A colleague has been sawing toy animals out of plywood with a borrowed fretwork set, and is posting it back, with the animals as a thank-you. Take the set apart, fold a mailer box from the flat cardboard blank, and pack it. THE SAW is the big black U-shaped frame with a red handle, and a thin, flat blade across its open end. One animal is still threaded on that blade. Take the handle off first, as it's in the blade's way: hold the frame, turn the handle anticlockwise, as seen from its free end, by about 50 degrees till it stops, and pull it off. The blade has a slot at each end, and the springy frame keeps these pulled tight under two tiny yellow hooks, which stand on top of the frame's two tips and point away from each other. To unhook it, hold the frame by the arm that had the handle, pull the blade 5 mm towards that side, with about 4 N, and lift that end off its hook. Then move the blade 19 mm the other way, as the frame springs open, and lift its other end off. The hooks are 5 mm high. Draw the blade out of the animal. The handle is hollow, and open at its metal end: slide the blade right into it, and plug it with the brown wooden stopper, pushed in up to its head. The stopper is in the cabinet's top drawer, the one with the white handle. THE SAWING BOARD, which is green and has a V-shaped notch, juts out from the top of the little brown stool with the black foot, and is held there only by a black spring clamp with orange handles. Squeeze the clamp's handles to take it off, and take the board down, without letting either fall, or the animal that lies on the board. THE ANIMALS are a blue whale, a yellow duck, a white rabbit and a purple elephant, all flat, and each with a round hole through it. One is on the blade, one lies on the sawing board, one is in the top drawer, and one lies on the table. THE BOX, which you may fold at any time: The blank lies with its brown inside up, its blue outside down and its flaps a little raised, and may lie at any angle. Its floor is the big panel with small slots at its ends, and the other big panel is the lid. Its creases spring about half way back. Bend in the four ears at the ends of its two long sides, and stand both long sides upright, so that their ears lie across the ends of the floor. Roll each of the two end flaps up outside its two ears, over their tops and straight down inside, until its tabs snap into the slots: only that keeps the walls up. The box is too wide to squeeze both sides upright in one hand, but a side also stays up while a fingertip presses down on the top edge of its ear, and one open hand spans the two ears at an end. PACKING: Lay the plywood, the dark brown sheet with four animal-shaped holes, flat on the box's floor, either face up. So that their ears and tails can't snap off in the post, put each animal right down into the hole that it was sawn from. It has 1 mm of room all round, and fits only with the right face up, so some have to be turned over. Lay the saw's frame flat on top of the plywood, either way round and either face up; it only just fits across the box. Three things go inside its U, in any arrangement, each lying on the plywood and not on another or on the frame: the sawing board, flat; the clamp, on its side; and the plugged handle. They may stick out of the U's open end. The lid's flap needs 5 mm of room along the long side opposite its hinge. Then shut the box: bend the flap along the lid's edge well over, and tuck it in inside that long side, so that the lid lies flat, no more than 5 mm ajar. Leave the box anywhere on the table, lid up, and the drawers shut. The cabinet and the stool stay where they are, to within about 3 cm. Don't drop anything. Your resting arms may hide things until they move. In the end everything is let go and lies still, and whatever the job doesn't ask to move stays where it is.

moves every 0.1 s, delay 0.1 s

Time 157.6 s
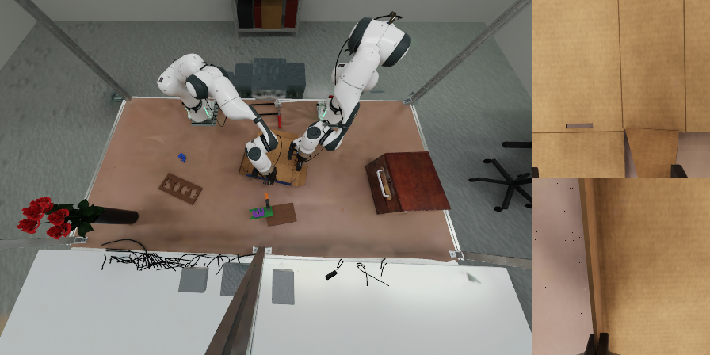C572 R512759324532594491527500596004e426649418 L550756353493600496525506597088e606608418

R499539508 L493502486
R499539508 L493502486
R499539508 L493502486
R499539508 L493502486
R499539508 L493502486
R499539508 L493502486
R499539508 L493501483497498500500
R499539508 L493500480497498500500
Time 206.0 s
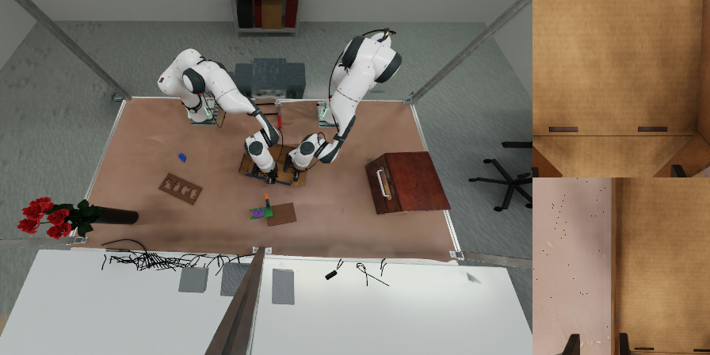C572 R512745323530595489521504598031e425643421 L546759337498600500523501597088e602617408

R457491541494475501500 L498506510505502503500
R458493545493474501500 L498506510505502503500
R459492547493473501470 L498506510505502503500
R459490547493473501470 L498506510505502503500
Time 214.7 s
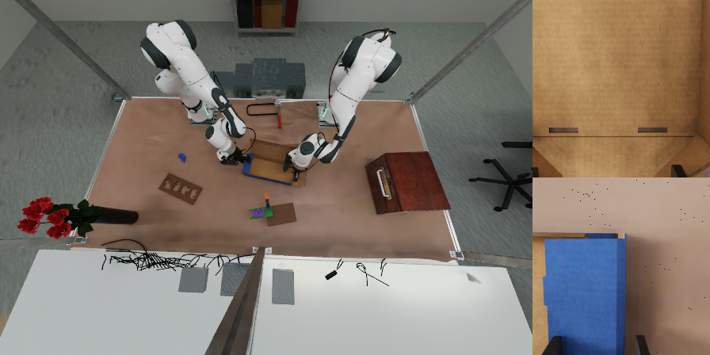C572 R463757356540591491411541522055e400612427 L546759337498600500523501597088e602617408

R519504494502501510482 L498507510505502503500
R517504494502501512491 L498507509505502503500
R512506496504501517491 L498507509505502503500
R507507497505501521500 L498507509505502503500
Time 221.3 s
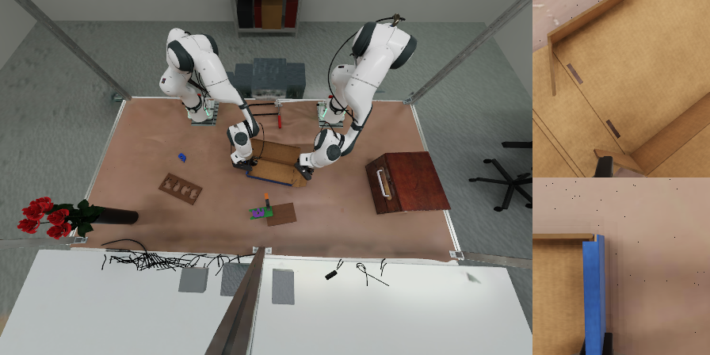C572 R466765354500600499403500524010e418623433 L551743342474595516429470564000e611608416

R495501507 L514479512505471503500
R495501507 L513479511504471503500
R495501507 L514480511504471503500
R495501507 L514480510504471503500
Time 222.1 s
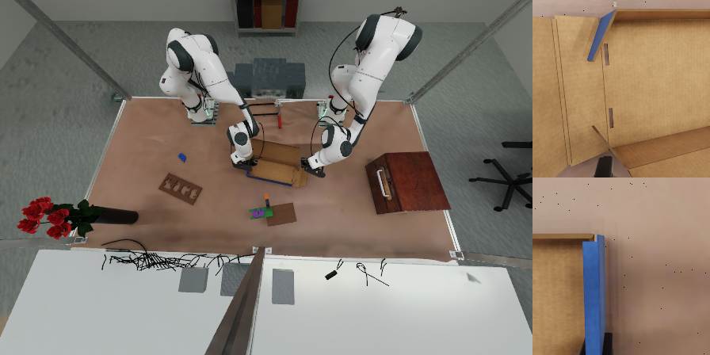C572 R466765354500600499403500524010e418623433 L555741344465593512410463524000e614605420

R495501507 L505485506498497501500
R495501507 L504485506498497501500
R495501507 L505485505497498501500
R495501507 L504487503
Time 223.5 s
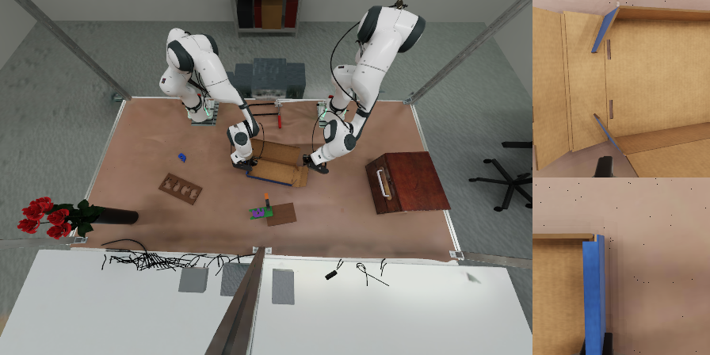C572 R466765354500600499403500524010e418623433 L557737346464593509410463522000e615602426

R495501507 L498501497
R495501507 L498499496
R495501507 L498499497
R495501507 L499499498
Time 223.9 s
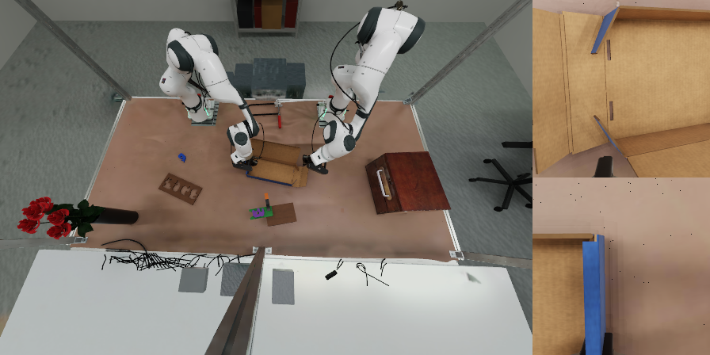C572 R466765354500600499403500524010e418623433 L556737345464593509410463523000e615603425

R495501507
R495501507
R495501507
R495501507
R495501507 L511504492501500502500
R495501507 L521508483502500504500
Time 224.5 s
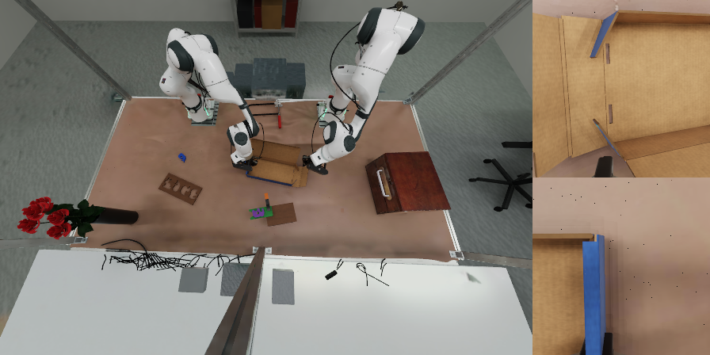C572 R466765354500600499403500524010e418623433 L556737345463593509410462523000e615603424

R495501507 L531512474503499506500
R495501507 L527512478503499505500
R495501507 L528514475503499505500
R495501507 L526515475502500505500
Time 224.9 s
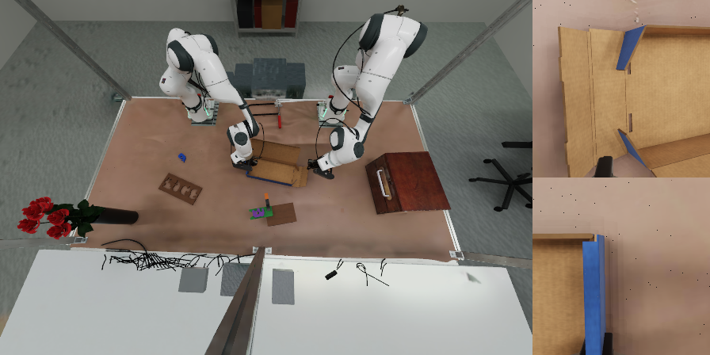C572 R466765354500600499403500524010e418623433 L565740338458590510412457521000e618605419

R495501507 L527515473502500506500
R495501507 L525523474502500506500
R495501507 L522530477502499505500
R495501507 L511540485502500503500
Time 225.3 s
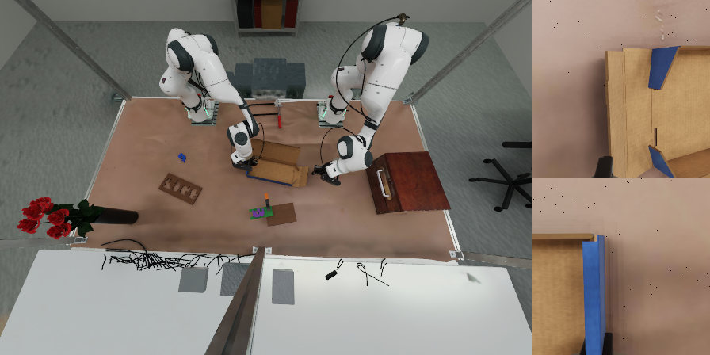C572 R466765354500600499403500524010e418623433 L573745330452587511415451520000e620610411

R495501507 L500547493
R495501507 L492548498
R495501507 L487548499
R495501507 L480534501
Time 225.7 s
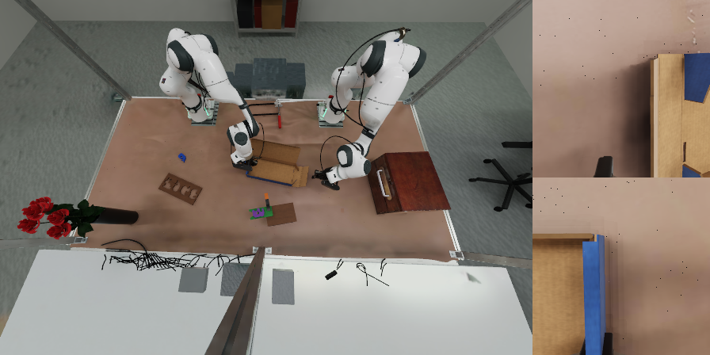C572 R466765354500600499403500524010e418623433 L573757330450586513416449520000e621616404

R495501507 L474520503
R495501507 L472503503
R495501507 L472490504
R495501507 L475481504499499498515
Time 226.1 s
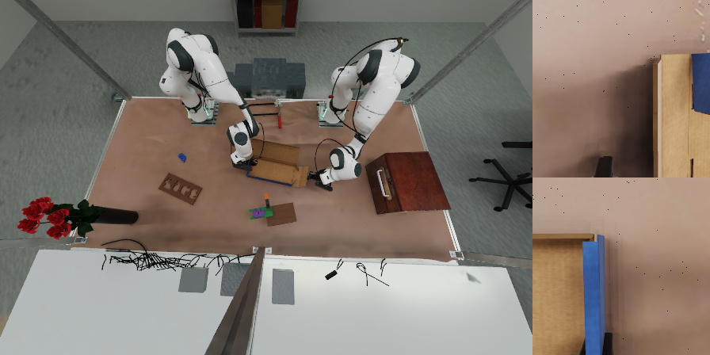C572 R466765354500600499403500524010e418623433 L566764331450585513417448521000e619620399

R495501507 L478475505500498497515
R495501507 L479472507500497496534
R495501507 L477471510500497495523
R495501507 L475473513500498492536
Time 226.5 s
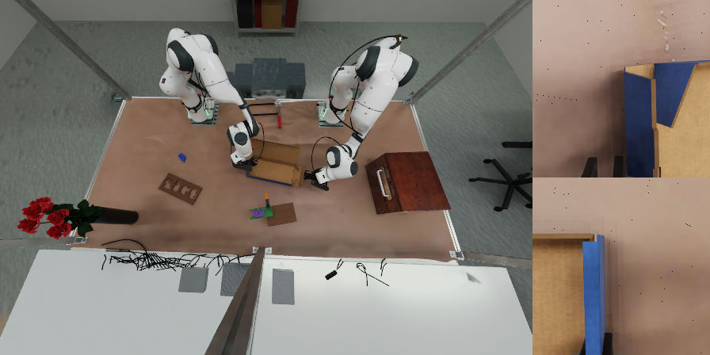C572 R466765354500600499403500524010e418623433 L558758330449585512417448521027e616618402

R495501507 L475477515499498489524
R495501507 L476486517499499489519
R495501507 L478494517499499489509
R495501507 L489504515499499491500
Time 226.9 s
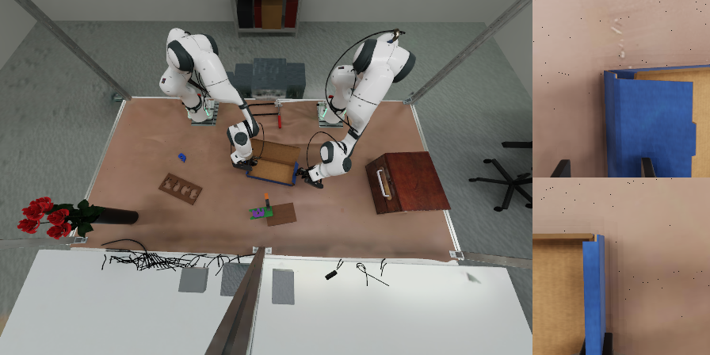C572 R466765354500600499403500524010e418623433 L549753332452587511415451521053e613616405

R495501507 L499511511499499492500
R495501507 L503513509499499492500
R495501507 L502514508499499491500
R495501507 L495511509499499489491
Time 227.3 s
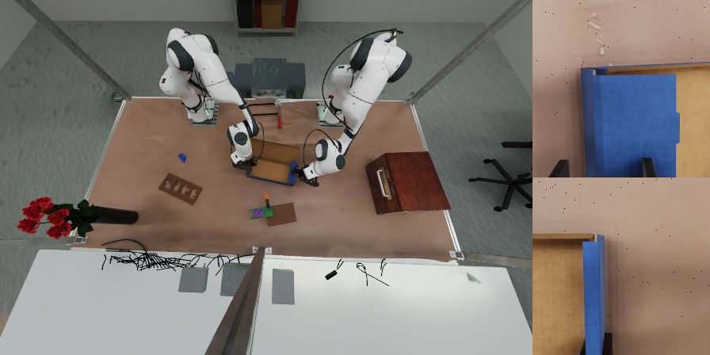C572 R466765354500600499403500524010e418623433 L545754334455589511414453521053e609616406

R495501507 L488509511498499488491
R495501507 L485507510497499486482
R495501507 L485507509497499484491
R495501507 L493508505495499479492
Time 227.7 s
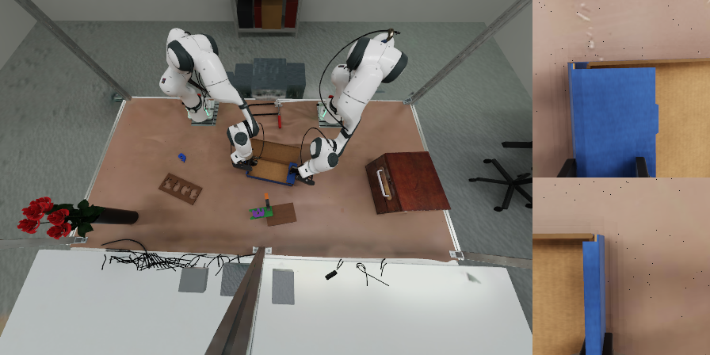C572 R466765354500600499403500525010e418623433 L540756336463592509410462522036e605616407

R496501507 L498508503494499475500
R496501507 L500511502494500473494
R496501507 L501513502494499475494
R496501507 L502513501495499479494
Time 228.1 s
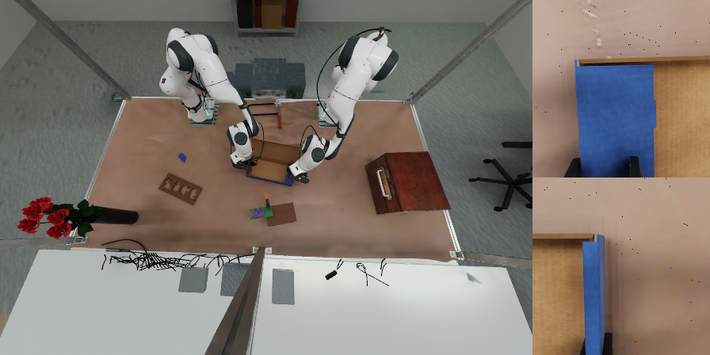C572 R465765354500600499403500525010e418623433 L540757336482598505405481523033e598617410

R496501507 L500515502497499485492
R496501507 L501516501498500489493
R496501507 L502517501498500491493
R497501507 L500517501498499493500
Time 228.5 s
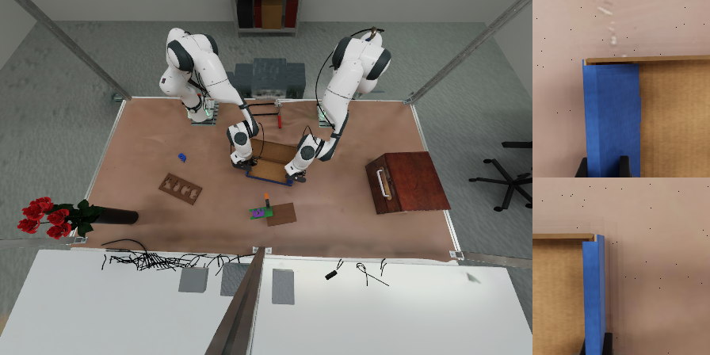C572 R465765354500600499403500525010e418623433 L541760336494600503403494524022e593618411

R497501507 L500514501498499494500
R497501507 L500510500498499494500
R497501507 L500506499497499495500
R497501507 L499503499497499495500
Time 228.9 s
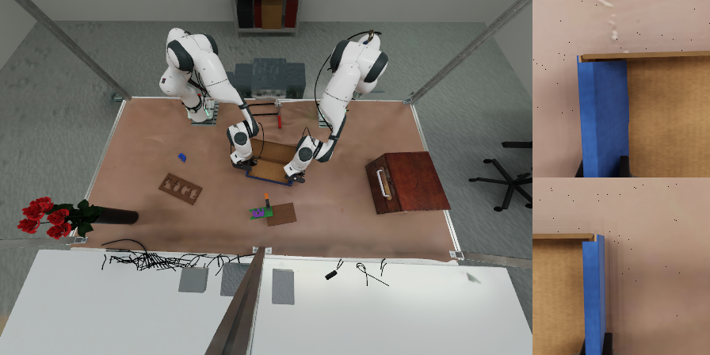C572 R465765354500600499403500525010e418623433 L541763337496600503403496523022e591620410

R497501507 L499502499497499496500
R497501507 L499502499497500496500
R497501507 L499502499497499496500
R497501507 L499502499498499498500
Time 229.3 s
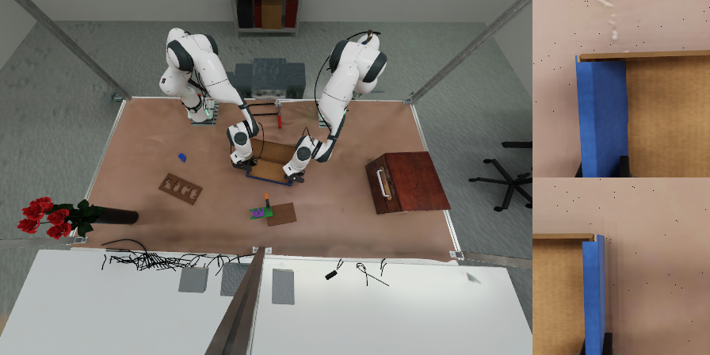C572 R465765354500600499403500525010e418623433 L541763337499600502403498524022e591620411

R497501507 L499502499
R497501507
R497501507
R497501507
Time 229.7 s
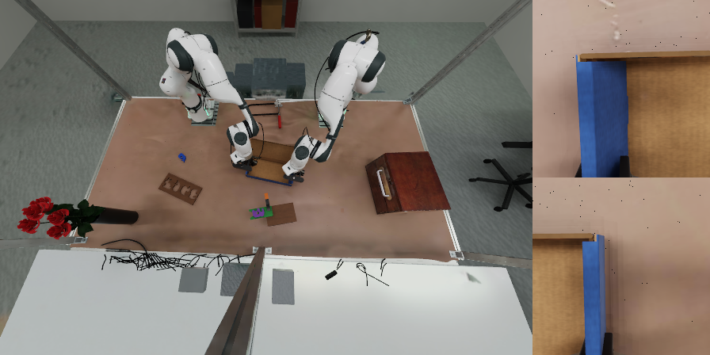C572 R465765354500600499403500525010e418623433 L541763337500600501403500523022e590620411

R497501507 L501502499500500500477
R497501507 L503502498500500500477
R497501507 L506502498500500500478
R498501507 L503502500500500501489
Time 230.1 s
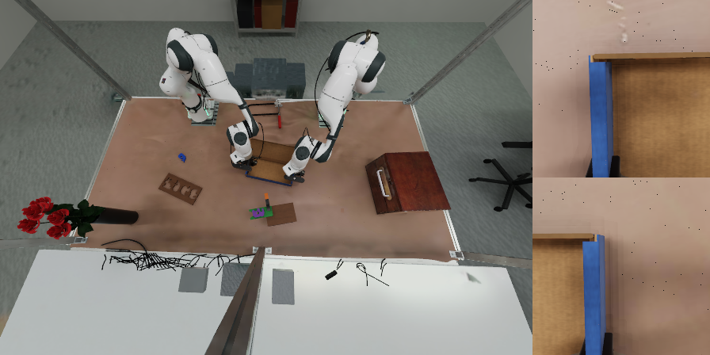C572 R465765354500600499403500525010e418623433 L543763336501600500403501523010e590620411

R498501507 L503502500500500501490
R498501507 L503502500500500501490
R498501507 L503502500
R498501507 L503502500
R498501507 L503502500
R498501507 L503502500
R498501507 L503502500
R498501507 L503502500
R498501507 L503502500
R498501507 L503502500
R498501507 L503502500
R498501507 L503502500
R498499506 L503500501
R499498505 L502498501
R498496505 L502497502
R498495505 L501495503
R495495506502498500491 L498495508500498501490
R491494507502496500491 L495495514500497501490
R487494509502494500491 L492495521500495501490
R485494510502493500491 L491495527500494501490
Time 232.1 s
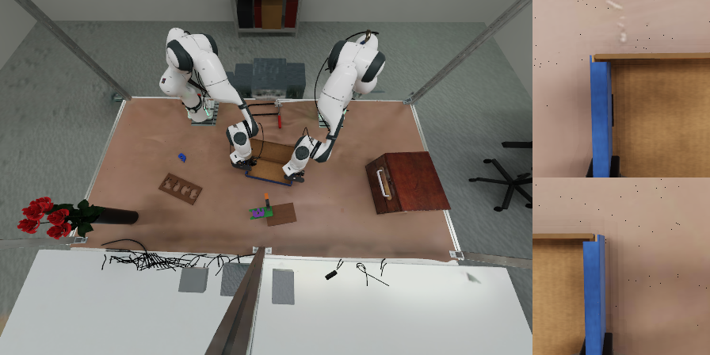C572 R464765354499600499403500523010e417622433 L541763337501600500402501521010e589620412

R485494511502492500491 L490495531501493501490
R485494512501492499491 L491495534501493501490
R486494512501492499491 L492495536501493501490
R487494512501491499491 L492495537501493502490
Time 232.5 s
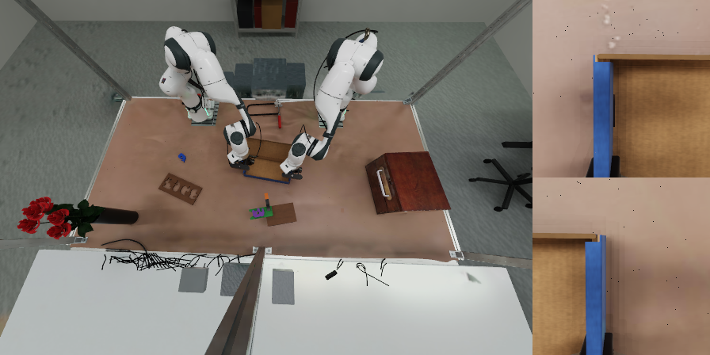C572 R459765356499600499402499518010e416621433 L538763342502600499401502515010e588619414

R488494512501491499491 L493494538501493502490
R488494512501491499491 L494494538501493502490
R488494512501492500491 L494494538502493502490
R488494512502492500491 L494494538502494502490
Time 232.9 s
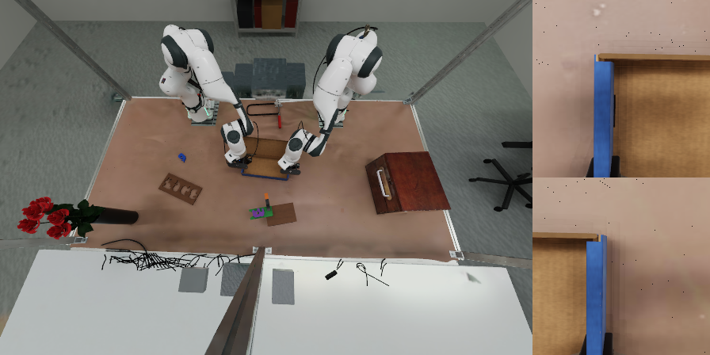C572 R455765357499600499401499511010e414619434 L534763348502600499400502508010e587618417

R490494511502493499491 L495495535502494502490
R492495510501494499491 L497495532502495502490
R495496508501495499491 L500497525502497502490
R498498507501496499491 L502498521502498502490
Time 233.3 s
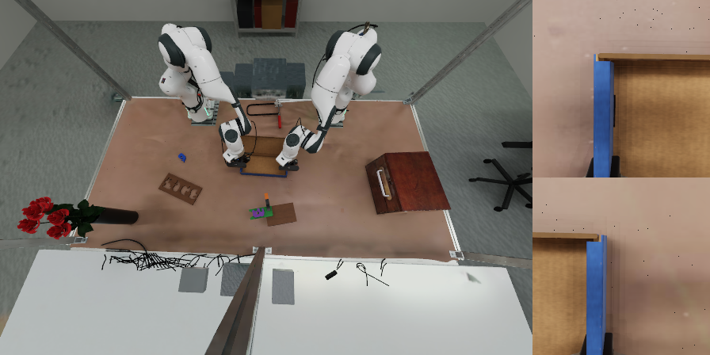C572 R452765359499600499400499506010e412617434 L532764354502600498400502504010e586617419

R500498506501497499491 L504498518502498502490
R500498505502498499491 L504498517503499502490
R500498505 L504498517503499502490
R500498505 L504498517503499502490
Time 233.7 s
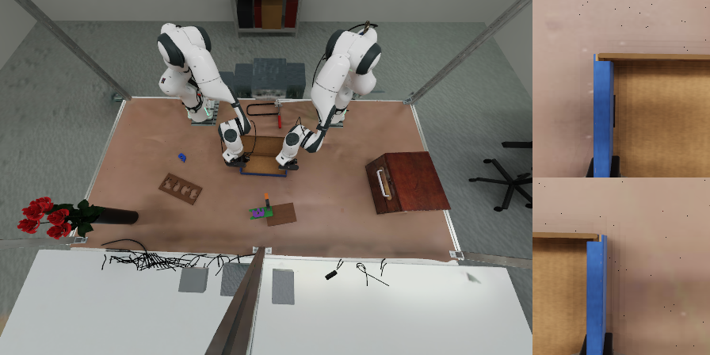C572 R452765359500600499400500506010e412617434 L532764354502600498400502504010e586617419

R500498505501498500517 L504498517503499502490
R500498505501498500517 L504498517503499502490
R500498505501498500517 L504498517503499502490
R501497504501498500507 L504498517503499502490
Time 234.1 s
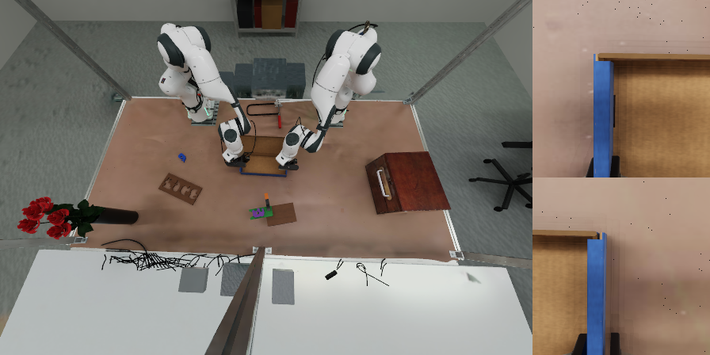C572 R452765360499600500400499506023e412617434 L532764354502600498400502504010e586617419

R501495501 L504498517503499502490
R501495499 L504498517503499502490
R501494499 L504498516503498502490
R501495499 L505498516503498502490
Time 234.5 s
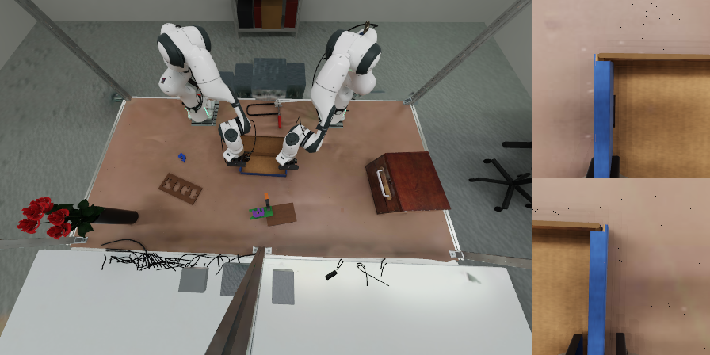C572 R452765360499600500400499504027e412617434 L531764354502600498400502504010e586617419

R501496500 L505498516503498502490
R501497501 L505498516503498502490
R500499502 L505498516503498502490
R499501503 L505498515
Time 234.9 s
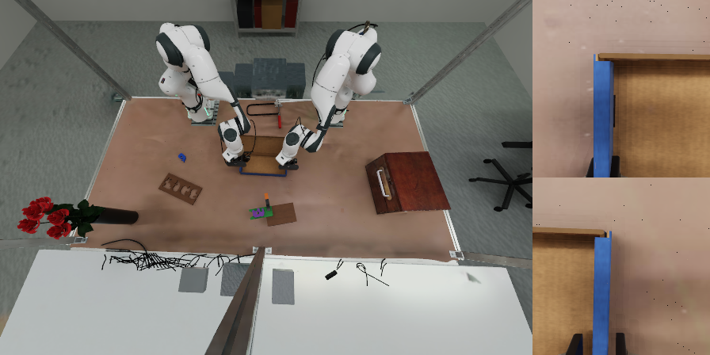C572 R452764360500600500400500504027e411616434 L531764355501600499400501503010e586617420

R499501502 L506498512
R499486502 L505498507
R499471501 L504498502
R500470500 L503498498
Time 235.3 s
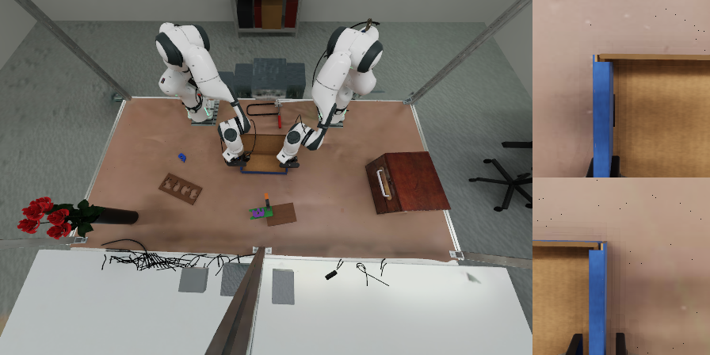C572 R452763360499600500400499503027e410615434 L532764359500600501400500501010e587615421

R501460501501502499500 L501498495
R501456502 L500498494
R507457504506503498474 L500498495
R514459505511504497474 L500498495
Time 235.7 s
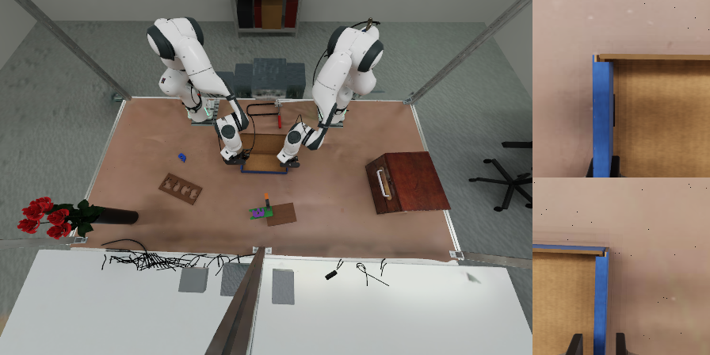C572 R453751360501600503400501502026e404610436 L533764359500600501400500502010e587615421

R523464505517504495475 L499498496
R531469500520505493491 L498498497
R538474497523505492500 L497498498
R541478496524504491500 L496498498
